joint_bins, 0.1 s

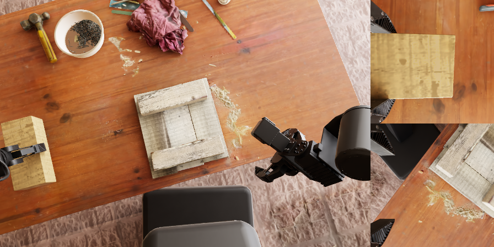R joints 61 -106 -57 -142 -120 61 -33, 268 -204 133, 13 16 -98, 79 -61 1, 108. L joints 83 73 72 -108 119 58 35, 269 536 70, 20 7 -98, 30 -95 -1, 99. Camera 207 0 945, 17 4 -98, 1 -100 -4

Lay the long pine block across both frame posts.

128 128 128 128 128 128 128 255 128 129 127 121 137 122 139 136
